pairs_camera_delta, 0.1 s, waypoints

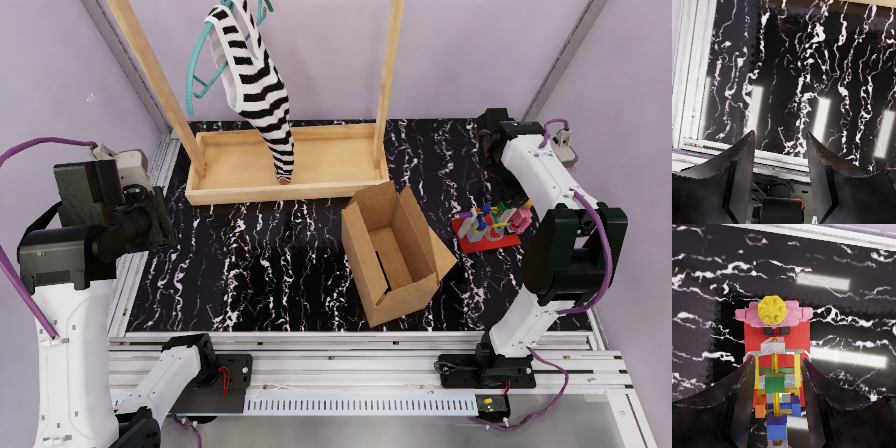R 419 -66 825, 74 25 63, 16 84 -51, 37. L -323 15 650, -12 -22 97, 98 -16 8, 43. Camera 853, -2 -51 -86

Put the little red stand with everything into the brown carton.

R: position x=+9 y=+8 z=+16 rotation rx=-0.5 ry=-0.9 rz=-1.2 grip=+1 | L: position x=+0 y=+0 z=-1 rotation rx=-0.3 ry=-0.2 rz=-0.3 grip=+1
